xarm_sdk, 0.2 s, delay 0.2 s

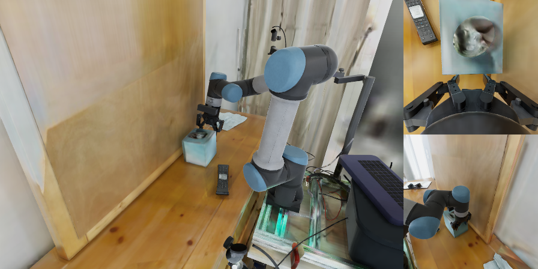R 411 -103 96, 11 17 -98, 99 -3 10, 62. Camera -2 915 704, 35 -80 -49, -92 -40 0
arm.set_servo_cartesian([411.2, -103.1, 95.7, 174.0, -10.0, 89.3])
arm.set_gripper_position(617)

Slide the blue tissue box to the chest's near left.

arm.set_servo_cartesian([415.5, 2.7, 95.0, 174.1, -9.6, 93.9])
arm.set_gripper_position(618)
